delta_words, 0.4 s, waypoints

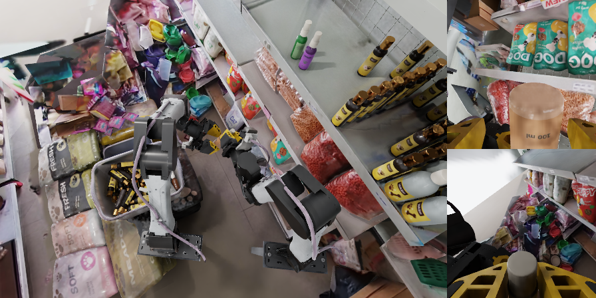R 35 715 369, -29 11 95, 83 52 19, 19. L -10 771 357, 81 53 -24, 15 21 97, 59. Camera 524, 2 92 39, 100 -2 0

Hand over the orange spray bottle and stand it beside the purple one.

R right 22 up 55 away 3 tipaway 1 cw 3 tipright 3 close 19 L left 54 up 1 away 7 tipaway 4 cw 1 tipleft 4 open 1
